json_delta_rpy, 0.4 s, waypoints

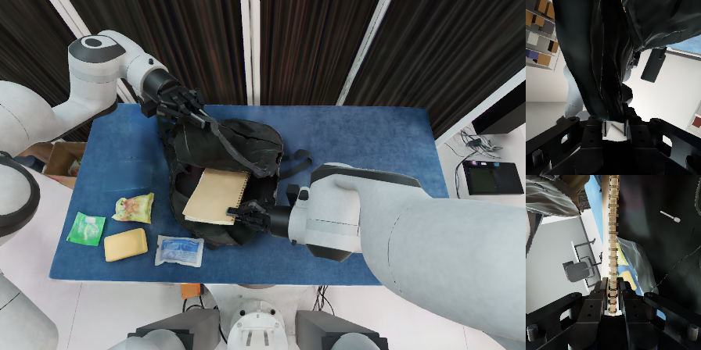R 350 64 138, 21 92 -34, -31 -27 -91, 11. L 542 142 273, -64 -77 -5, 73 -58 -36, 13. Camera 181 -2 840, 37 0 -93, 1 -100 1

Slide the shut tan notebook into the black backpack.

{"right": {"position": {"x": 31.5, "y": 6.4, "z": -16.4}, "rotation": {"roll": 1.4, "pitch": -1.8, "yaw": -9.5}, "grip": 0.00}, "left": {"position": {"x": -0.5, "y": -0.6, "z": -0.2}, "rotation": {"roll": 0.0, "pitch": 0.0, "yaw": -0.1}, "grip": 0.00}}
